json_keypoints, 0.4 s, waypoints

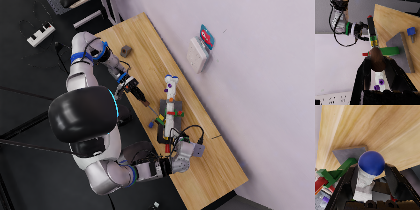R 275 -69 90, 10 36 -93, -57 -74 -35, 45. L 175 124 151, 41 -88 -25, -14 21 -97, 22. Camera 148 -161 1067, 8 26 -96, 95 -30 0
{"right": {"points": [263.6, -112.3, 201.4, 294.0, -45.1, 101.3, 256.6, -93.5, 78.7]}, "left": {"points": [125.7, 229.6, 180.7, 172.5, 128.8, 130.9, 178.3, 120.1, 171.7]}}

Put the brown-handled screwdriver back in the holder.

{"right": {"points": [264.0, -116.7, 201.7, 282.2, -69.4, 92.5, 270.5, -84.3, 85.9]}, "left": {"points": [107.9, 254.7, 181.7, 155.4, 148.6, 150.5, 170.2, 153.4, 163.1]}}
